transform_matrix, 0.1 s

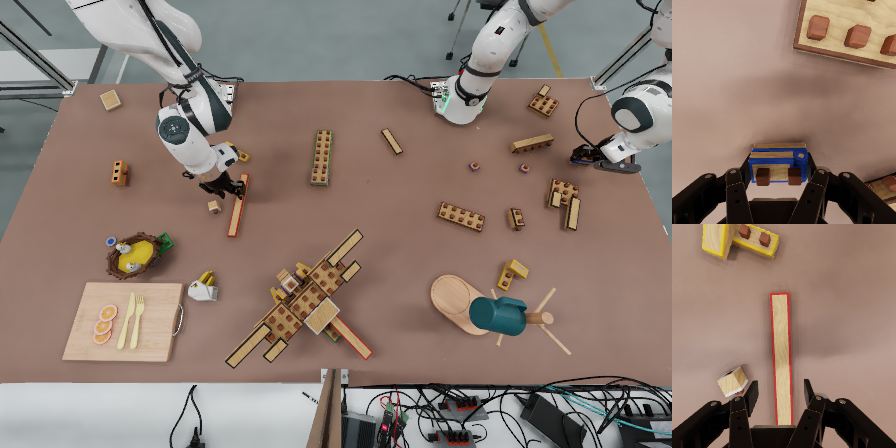R 410 -351 80, 0 0 -100, 8 100 0, 60. L 235 959 20, -25 5 -97, -20 -98 0, 64. Camera 827 28 939, -34 -2 -94, 0 100 -2
right matrix: -0.997 0.075 0.002 0.410 0.075 0.997 0.000 -0.351 -0.002 0.000 -1.000 0.080; gripper: 0.060
left matrix: 0.947 -0.202 -0.249 0.235 -0.196 -0.979 0.051 0.959 -0.254 0.000 -0.967 0.020; gripper: 0.064

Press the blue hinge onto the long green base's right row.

right matrix: -0.997 0.075 0.001 0.410 0.075 0.997 0.000 -0.351 -0.001 0.000 -1.000 0.080; gripper: 0.059
left matrix: 0.944 -0.208 -0.255 0.242 -0.203 -0.978 0.046 0.944 -0.259 0.008 -0.966 0.056; gripper: 0.024
